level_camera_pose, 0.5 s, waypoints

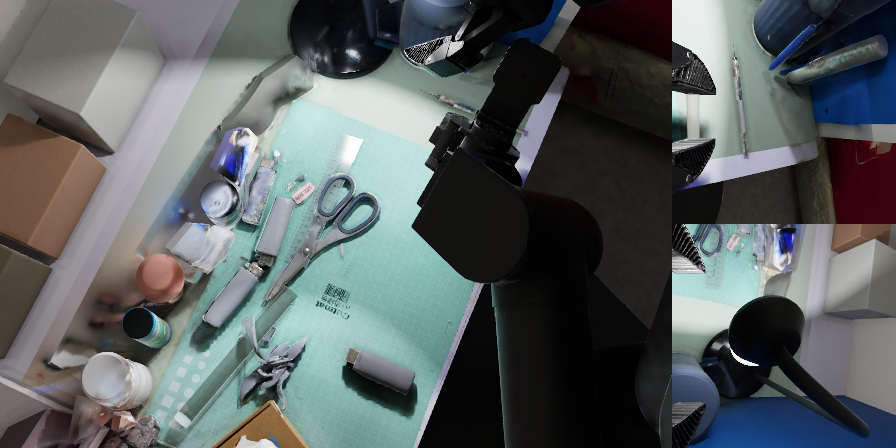R 88 678 383, -54 82 20, 29 -4 96, 105. L 170 822 296, 24 85 47, 86 4 -50, 39. Camera 878, 0 97 23, 100 0 0
R522669346446582520529496596105 L543705324524585547586504450039

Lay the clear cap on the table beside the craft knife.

L544711329525583549587503452036
